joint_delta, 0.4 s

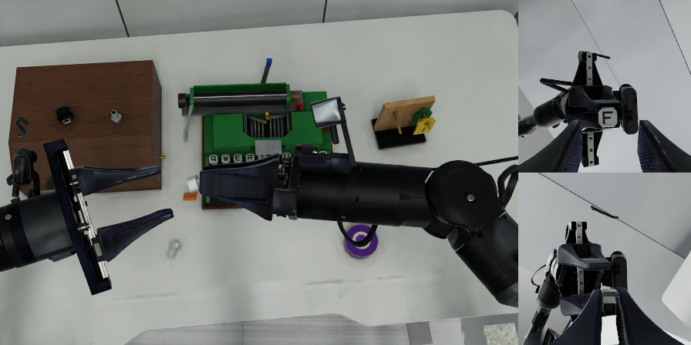R joints 34 72 -67 85 48 -29, 216 12 446, 18 98 -6, 49 -14 -86, 8. L joints -9 60 -60 -81 64 -69, 206 73 442, 29 -95 -11, 85 20 48, 36. Camera 23 -17 946, 37 -2 -93, -7 -100 0

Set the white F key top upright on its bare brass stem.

R500500501499500499492 L482503501501483495501
